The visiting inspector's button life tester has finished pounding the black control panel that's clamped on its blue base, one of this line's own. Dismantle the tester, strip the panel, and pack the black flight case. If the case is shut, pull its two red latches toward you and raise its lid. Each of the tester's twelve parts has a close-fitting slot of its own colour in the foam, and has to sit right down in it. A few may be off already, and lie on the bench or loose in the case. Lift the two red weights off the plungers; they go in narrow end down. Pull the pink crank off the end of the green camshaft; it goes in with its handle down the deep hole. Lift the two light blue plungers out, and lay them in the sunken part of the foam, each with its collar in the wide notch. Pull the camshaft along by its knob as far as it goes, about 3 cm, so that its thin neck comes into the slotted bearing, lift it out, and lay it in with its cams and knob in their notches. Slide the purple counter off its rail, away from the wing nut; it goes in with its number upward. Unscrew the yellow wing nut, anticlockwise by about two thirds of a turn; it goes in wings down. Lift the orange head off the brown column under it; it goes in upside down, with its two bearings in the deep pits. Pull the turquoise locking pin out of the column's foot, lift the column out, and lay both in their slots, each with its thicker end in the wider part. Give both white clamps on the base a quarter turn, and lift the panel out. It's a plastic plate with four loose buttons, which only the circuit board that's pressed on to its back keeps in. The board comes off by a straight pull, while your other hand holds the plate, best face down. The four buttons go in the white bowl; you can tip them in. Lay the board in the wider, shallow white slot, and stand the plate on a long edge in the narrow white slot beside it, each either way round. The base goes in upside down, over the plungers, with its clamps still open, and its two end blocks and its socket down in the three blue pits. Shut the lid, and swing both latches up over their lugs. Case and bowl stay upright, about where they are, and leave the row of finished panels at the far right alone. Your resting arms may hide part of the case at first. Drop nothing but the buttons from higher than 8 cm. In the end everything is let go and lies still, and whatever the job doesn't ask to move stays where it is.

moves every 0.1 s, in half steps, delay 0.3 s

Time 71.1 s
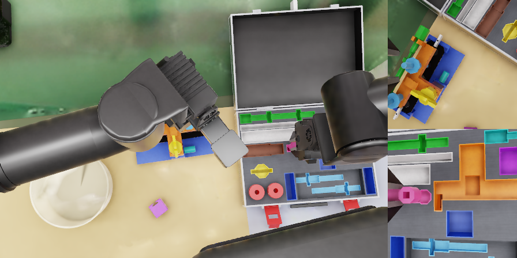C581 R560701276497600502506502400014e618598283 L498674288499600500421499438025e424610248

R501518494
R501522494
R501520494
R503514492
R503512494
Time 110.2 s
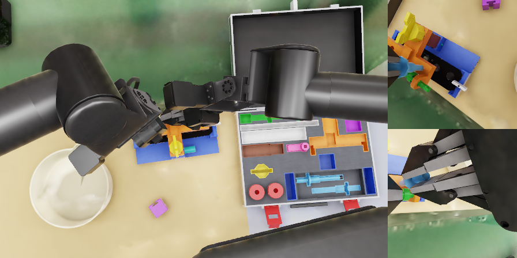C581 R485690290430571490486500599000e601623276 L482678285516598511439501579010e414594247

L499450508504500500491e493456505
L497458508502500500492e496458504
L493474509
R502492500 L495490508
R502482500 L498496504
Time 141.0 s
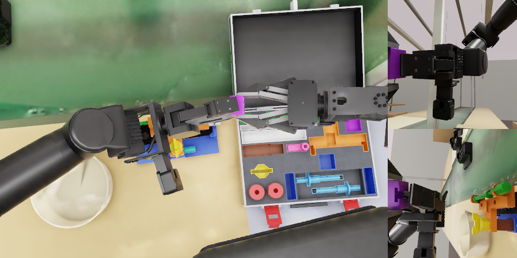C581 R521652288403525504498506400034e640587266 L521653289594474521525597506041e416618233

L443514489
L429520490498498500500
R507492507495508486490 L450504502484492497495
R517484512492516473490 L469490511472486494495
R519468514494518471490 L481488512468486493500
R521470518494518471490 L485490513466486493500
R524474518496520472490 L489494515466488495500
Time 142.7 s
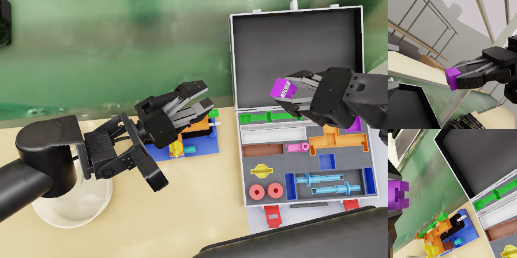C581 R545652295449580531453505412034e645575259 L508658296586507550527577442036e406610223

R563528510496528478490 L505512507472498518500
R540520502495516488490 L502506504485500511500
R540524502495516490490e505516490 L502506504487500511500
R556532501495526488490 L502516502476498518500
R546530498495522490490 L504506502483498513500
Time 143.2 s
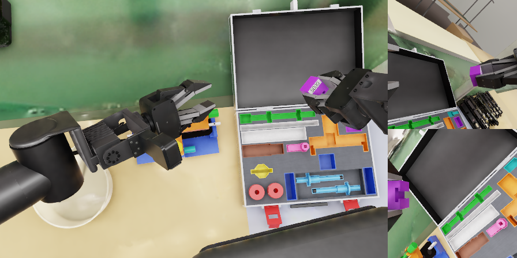C581 R558657297473589537436512424034e644575261 L509662297582531547520563425036e404607222

R545532496493520491490 L508502503487498513500
R554540499493526491490 L504514502480498518500
R550536498493524493490 L508506503485500513500
R549538494490522495490 L506504505485498513500
R554544497490526495490 L506512503480496518500
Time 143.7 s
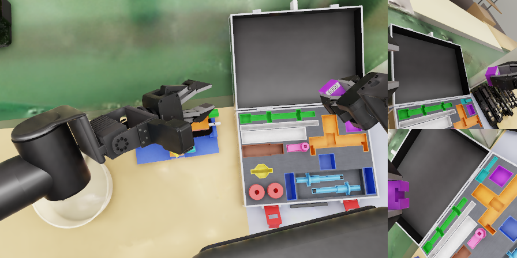C581 R571664298489592537423515438034e646577258 L509667297575552541513549414036e404605226

R549542494490524495490 L510504503485498515500
R545544492488524495490 L510504503485498515500
R549550490488528497490 L504512502482498521500
R543542492490522499490 L508506503487500515500
R539546487486522501490 L510506503487498515500e525506532
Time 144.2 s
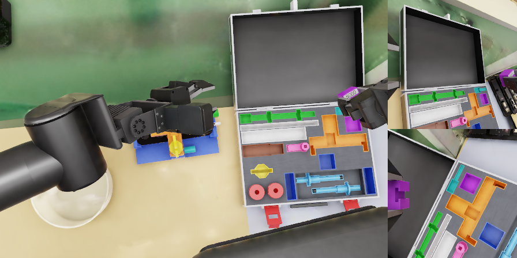C581 R583674297499595530412513454034e648580255 L509672297565568533510536407036e408604233

R541554488484528503490 L504516500480494522500e534508543
R533544489488520501490 L510508499485496515500
R527542486486518501490 L510508501487498515500
R521546486482522504490 L502514500482494519500
R521542488486518503490 L508508501487496515500
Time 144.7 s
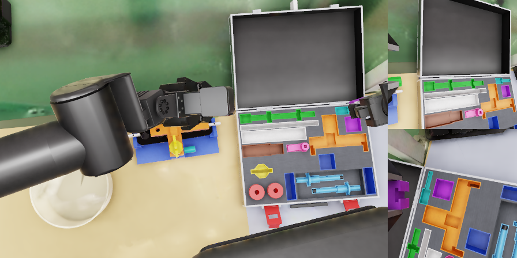C581 R593686295504598519404509473034e648581254 L511675296552582523508522403036e414604242

R515536489488514501490 L506506503491498513500
R509532487488514503490 L504508500489496513500
R509528491490512501490 L504506500491496511500
R507524491490510501490 L504504502493498509500
R505520492492506501490 L502504502493498507500
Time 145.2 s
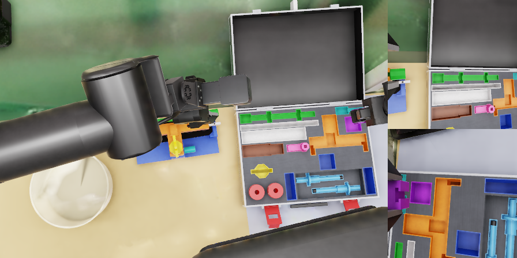C581 R597695292502600506401502488034e646583257 L510679295538591513509510401036e422605250

R505514494494504499490 L502502502495498506500
R502508496 L502506500493498509500
R500504498e502508496 L502508498489496513500
Re503506494 L504510498487494515500
L504508498489496513500
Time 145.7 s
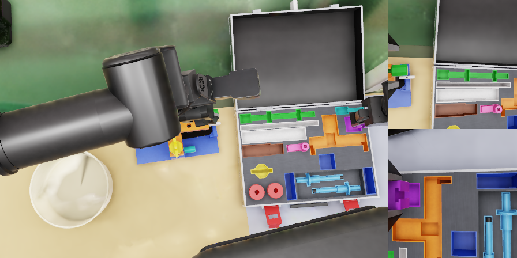C581 R598699291501600500400501493034e645584259 L510681295531595508511504401036e428605255

L506502503495498506500
hold
hold
hold
hold
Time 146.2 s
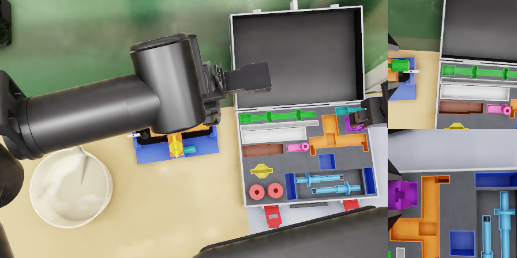C581 R598699290501600499400501493034e644585260 L511683294523597501514498401036e435604259

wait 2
R502510500494500495490
R502516500491500489490
R500518498491498489490
R500518496491498491490
R502516496489498489490
R500512496493498493490
R498510498
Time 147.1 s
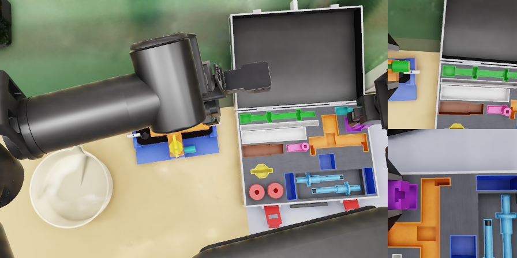C581 R598702291508599494401508493034e641586264 L511682294523597501514498401036e435604259

R501512494
R498508496
R498504496
hold
hold
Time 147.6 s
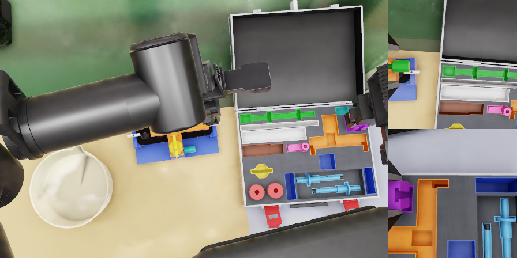C581 R599704290512599491401511492034e638588268 L511682294523597501514498401036e435604259

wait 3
R498502496498502498490
R496504500
R496506502
R496506504
R496506504
R496508504
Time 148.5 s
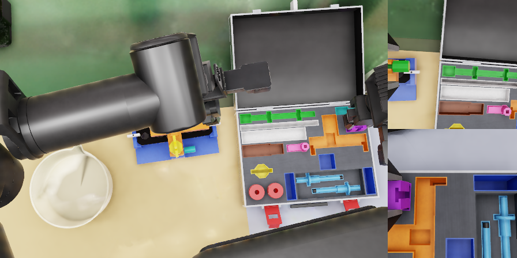C581 R598705290512599490401512492034e637588269 L511682294523597501514498401036e435604259

R496508504
R500506500509500511490
R502504498518500522490
R502500498513502515490
R500498498
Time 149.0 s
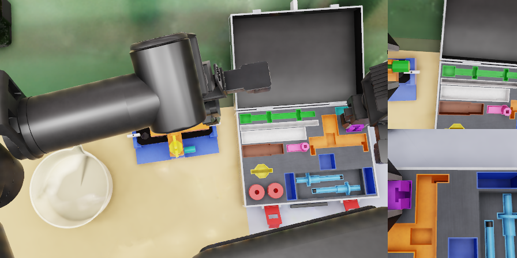C581 R598707291510599492401509492034e637589269 L511682294523597501514498401036e435604259

hold
hold
hold
R500506500504500504490
R500514500505500507490
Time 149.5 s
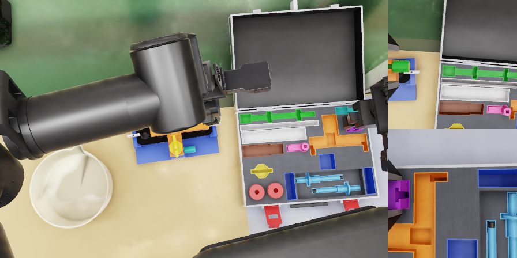C581 R598708290503600498400503493034e641588264 L511682294523597501514498401036e435604259

R500510498
R500504498
R500500500500500500514
R500500500500500500512
R500500500500500500510
hold
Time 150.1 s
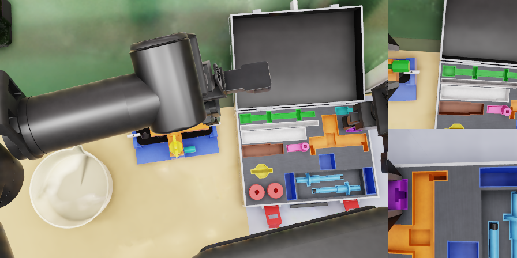C581 R598709290501600500400501493034e641588263 L511682294523597501514498401036e435604259

hold
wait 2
R500480500
R500460500
R500430504
R499408506
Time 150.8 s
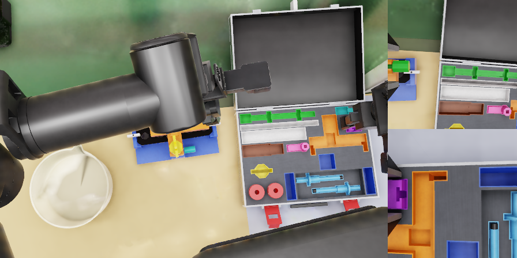C581 R598708290501600500400501492044e642587262 L511682294523597501514498401036e435604259

R497438510
R497478512
R500498504
hold
hold
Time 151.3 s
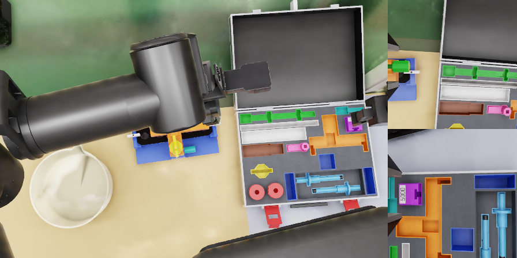C581 R598694290500600500400500493044e646583256 L511682294523597501514498401036e435605259

L502522498
L506544499502500498500
L510556495
L513558493
L512544495
L508532495
L506516499
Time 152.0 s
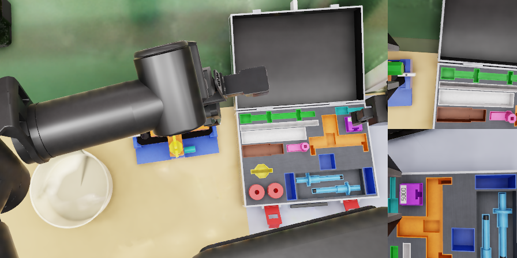C581 R598694290501600500400501493044e646583256 L513692295524597503514499401036e436608258

L502508498
L502502498500500500464
L502502498500500500464
L502500498500500500477
L502500500500502500484
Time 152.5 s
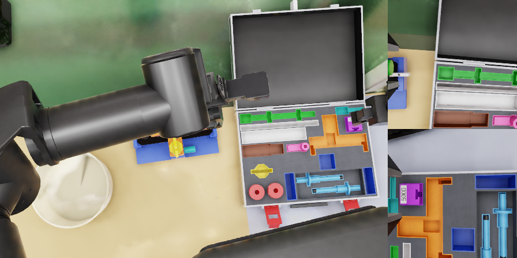C581 R598694290501600500400501493044e646583256 L514696294524597502514499401021e438611258

L502500500500502500483
L500500500500500500483
L510500501
L520500504
L528500504
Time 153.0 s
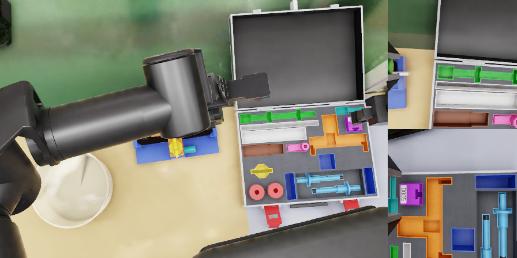C581 R598694290501600500400501493044e646583256 L514696294524597502514499401018e440611258

L528500504
L526500504
L526500504
L516484503
L506468501
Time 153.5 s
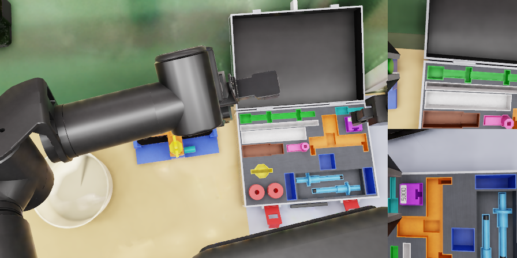C581 R598694290501600500400501493044e646583256 L519696295524597502514499401018e443611259

L502458502
L500456504
L500474502
L500490502e497486506
Le497490506
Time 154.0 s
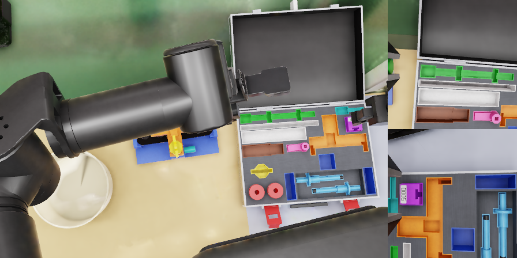C581 R598694290501600500400501493044e646583256 L522689295523597502514499401018e445610261

L495498506
L498500504
hold
hold
hold
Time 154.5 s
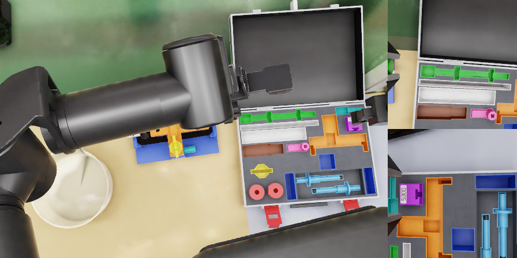C581 R598694290501600500400501493044e647583256 L522688296524597502514499401018e444608262

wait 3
R499470492501498514483 L500492500506514503490
R497442484504496528483 L498484500514526503490
R503448492506500523488 L498484502514522503490
R496446496506498523500 L496484502512522503490
R487434491505496531500 L498480502516528503490
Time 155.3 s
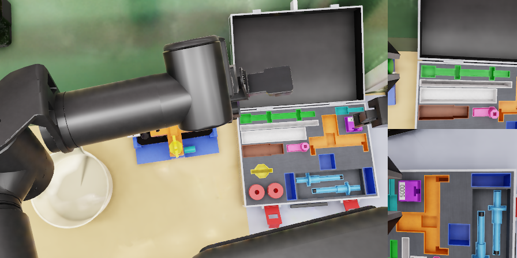C581 R597688288489599501401489491030e649582249 L522686296523597505504504400018e443604263

R492446497504498524500 L496482502514522503490
R488446499506498523500 L496482500512522503490
R480436498507498529500 L498478500514526503490
R484446499506500525500 L498480502512522503490
R482446502506500523500 L496480502512522503490
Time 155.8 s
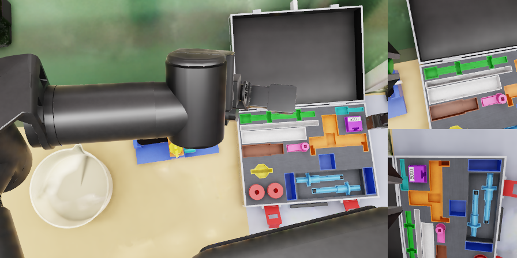C581 R594675285469595502406469487028e653579236 L521683296523597510485514402018e441597265

R472438502506498527500 L496478502516526503490
R474442504506498523500e502488474 L496478500514524503490
R471444506508498523500e502486480 L496478500512522503490
R466442501506498525500 L496478502514524503490e486476499
R466444503506498525500 L496478500514524503490e486478497
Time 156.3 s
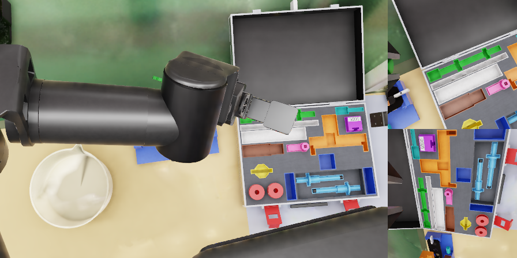C581 R588660285448585506415449483028e655579226 L521677296523596517464524410018e438589266

R459444506508498523500 L496480496512522503490
R455444510508498523500 L496478500512522503490
R453442512510498523500 L496478502512522503490
R471462509507500515500 L496484502508514503490
R465464511507500515500 L496486500508514503490
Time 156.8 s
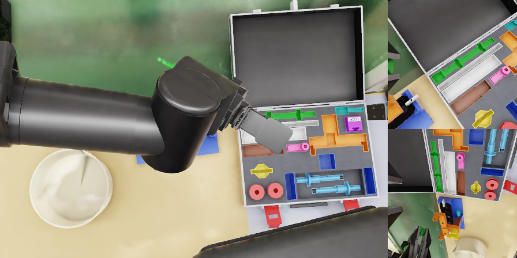C581 R577646286430571509429433478028e655578223 L521672296525594522446533423018e435582265

R452456516509498517500 L498482500512520501490
R444452515510496519500 L496480500512522503490
R463468509507498513500 L496484500508514503490
R461472511507498511500e501490514 L498484500508516503490e490488495
R446468519511498513500e500490526 L500482500512520501490e487486493
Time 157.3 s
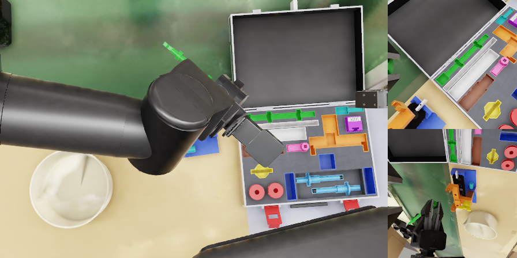C581 R566635289420559513440425472028e655578224 L520668296527593526434538436018e434576265

R436468518511496515500 L498482500512520501490
R457480510505498510500 L498488498508514501490
R457486514507496509500 L498486500508516503490
R444486525513496509500 L498484500512520503490
R431486526513494509500 L498480502514522503490
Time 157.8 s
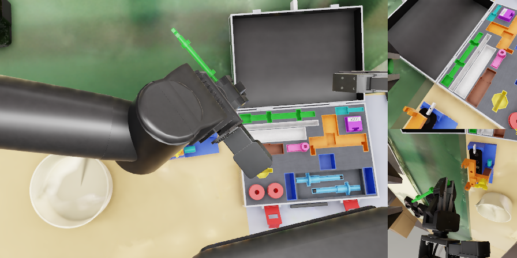C581 R555628293414549515449421466028e654577230 L520664296530591529424541449018e432571264

R455492514507496507500 L498488500508514501490
R458506518510496505500 L498488502508514501490
R447516529514496505500 L500486500512520501490
R439522529514492505500 L500484500512522501490
R460518517508494503500 L498490500508514503490
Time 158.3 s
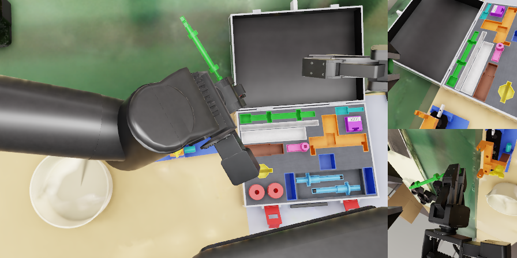C581 R542625300411542518455423456028e652578241 L519661296533589532417543466018e431565263

R473526516506496501500 L498490502508512503490
R478532518508496501500 L500492498508514501490
R479532514506496503500 L502492498506514501490
R483528513504498502500 L500494498506510501490
R487524509504498500500 L502494502506508501490e494500495
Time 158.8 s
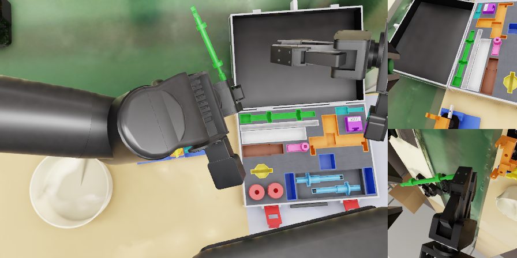C581 R532630306409538518459427446028e648579253 L519658296536587534412544482018e430561261

R489518507 L500496498504506500490
R492514505502498500500 L502498498502506500490
R492514505 L502498498
R493512505 L502498502502504500490
R498508502 L502492500510518501490
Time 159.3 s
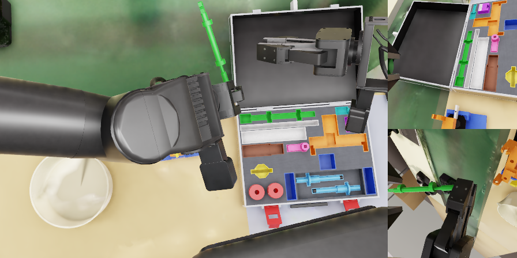C581 R528635309409537518460428443028e645580259 L519657295538586534411544490018e429559261

L502490500518532502490
L498492500520534504490
L498494502518534504490
L500496500510520503490
L498498504504504502490
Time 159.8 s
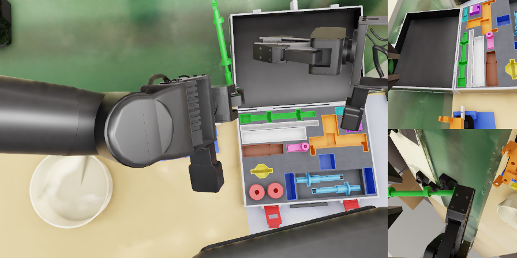C581 R528637310409537518460428443028e644580260 L519656295543583535410542511018e429557260

hold
hold
hold
hold
hold
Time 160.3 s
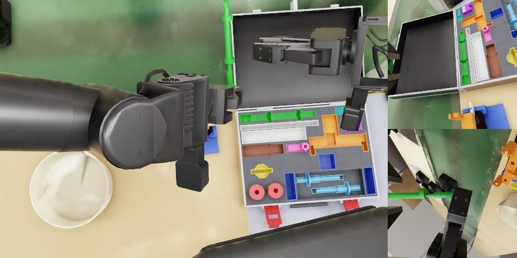C581 R528637310409536518460428443028e644581261 L519655295545582535411540521018e430554259

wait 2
R480506502502500498500
R463512505
R466512499502500498500
R474512500
R476512500
R476510502
R482510502
R484508503
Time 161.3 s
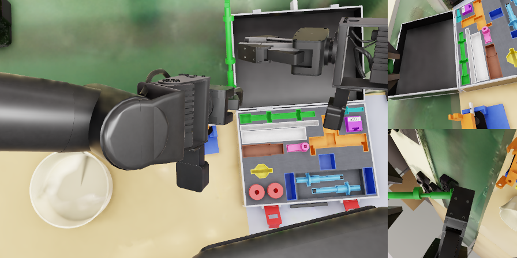C581 R520639311409537519459430441028e641582266 L519655295545582535411540521018e430554259

R490506501
R492504501
R490506503
R486506503
R488504501
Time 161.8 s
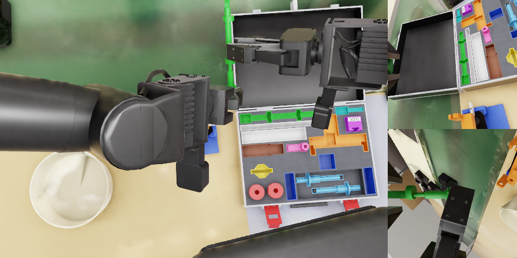C581 R517641311409537519459430441028e638583269 L519655295545582535411540521018e430554259

R494502499
hold
R500500500500500498472
R500500500500500498472
R498498500500500500484
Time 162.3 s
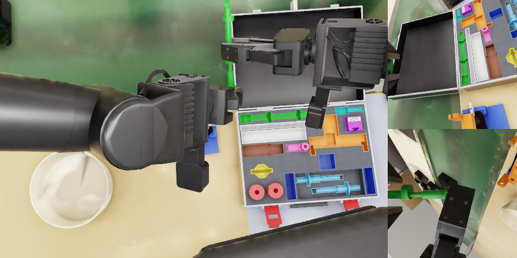C581 R515642312409537519459430442023e636583271 L519655295545582535411540521018e430554259

R500500500500500500492
R500500500500500500492
R500500500500500500492
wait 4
L500500500500500500514
L500500500500500500508
L500500500500500500506
hold
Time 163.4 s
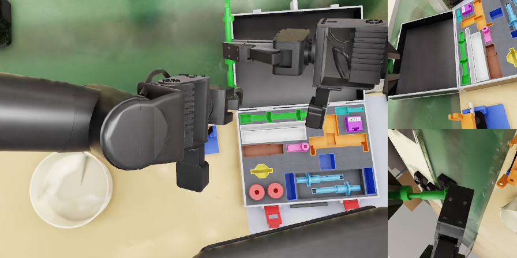C581 R515642312409538519459430442010e636583271 L519655295545582535411540521022e430554259

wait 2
L487476489
L474452478
L466440479
R505478514490512505492 L462436479498498502500
R509458529477522510492 L458432476493494505500
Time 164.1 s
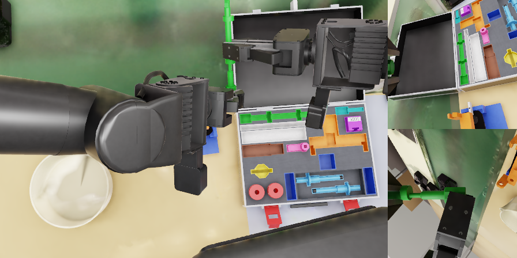C581 R515642312409538519459430442010e637583271 L517651293545582535411540521026e428551256

R513452533475524512492 L458462476489490515500
R515458531475524512492 L458496476484488521500
R516468525477522510492 L460530472482488519500e502504504
R514476521479520508492 L462548475482490519500e503520514
R511484515481514506492 L470550475483490515500
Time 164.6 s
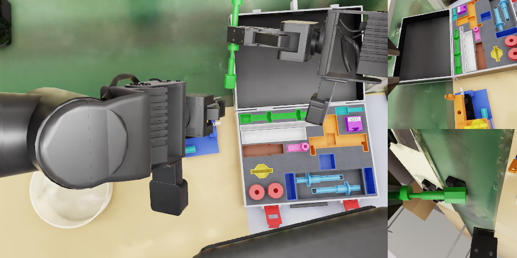C581 R518634318411535528457416466010e639582268 L505642285533590528406532510026e421543248

R513488511482514504492 L474554478485492513500
R515490513482514504492 L472562477485492513500
R513490511482514504492 L472566477485490513500
R515496511480514504492 L474568480485490515500
R515500507478514504492 L476570478483490515500
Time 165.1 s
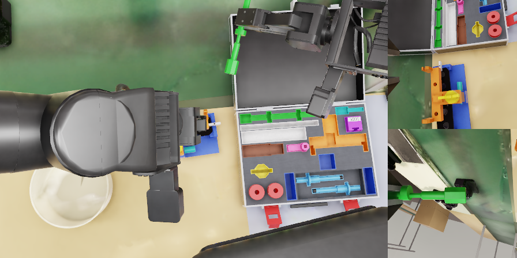C581 R521631321413536533458410486010e641581266 L498654280521596519402521500026e423546251

R517504508480514502492 L480568480485492515500
R520508504478514502492 L481570484482490517500
R522514502472516502492 L485574485478488518500e531560539
R516510503480512500492 L493554489485492513500e518552526
R518516500478512498492 L503526492494496503500
